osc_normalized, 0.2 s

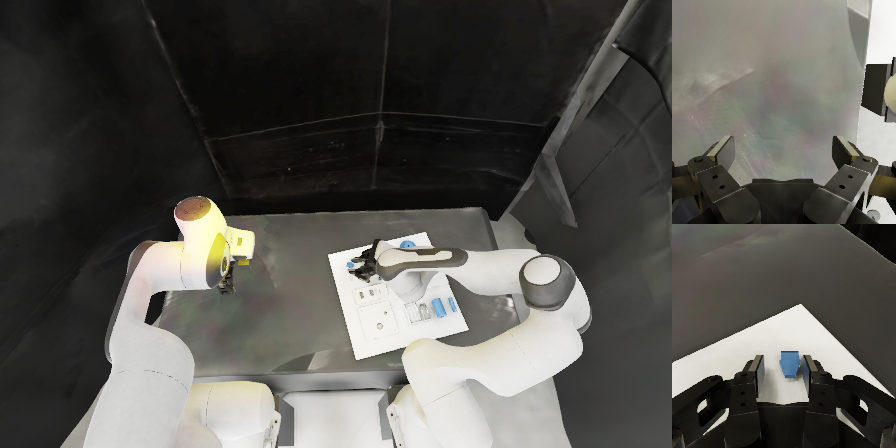R 467 -97 29, 27 72 -64, 93 -36 -1, 35. L 331 248 311, 1 2 -100, -100 3 -1, 85. Camera -85 -27 1222, 52 -1 -85, -5 -100 -2

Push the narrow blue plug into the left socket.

[0.000, 0.000, 0.000, -0.006, 0.000, -0.007, 0.17, 0.000, 0.000, 0.000, 0.000, 0.000, 0.000, -1.00]
